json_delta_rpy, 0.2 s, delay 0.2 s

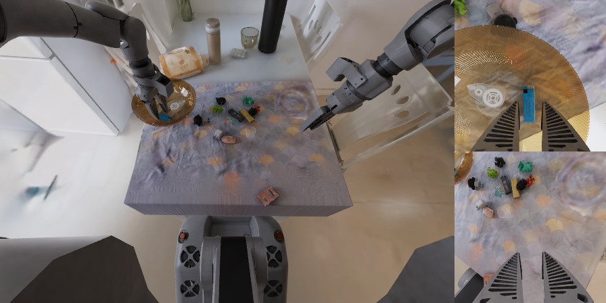R 435 -253 141, 3 35 -94, 40 -86 -31, 43. L 585 303 38, 1 3 -100, -91 42 0, 44. Base. Head 0 60. Camera 50 26 633, 51 -1 -86, 0 -100 0

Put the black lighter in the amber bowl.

{"right": {"grip": 0.37}, "left": {"position": {"x": -0.2, "y": -17.8, "z": 32.6}, "rotation": {"roll": 0.7, "pitch": 0.0, "yaw": -0.5}, "grip": 0.38}}
